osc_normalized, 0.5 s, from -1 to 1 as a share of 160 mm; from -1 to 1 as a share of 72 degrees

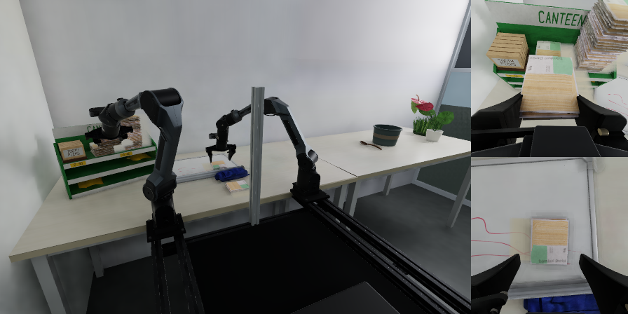R 406 -47 60, 30 -2 -95, -5 -100 0, 99. L 306 460 240, 70 24 -67, 32 -95 0, 69. Camera -714 328 519, 86 -36 -36, -38 -93 1

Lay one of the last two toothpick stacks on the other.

[0.030, 0.010, -0.243, -0.005, -0.004, -0.009, -0.98, 0.549, 0.188, -0.042, 0.010, -0.040, -0.005, -0.18]
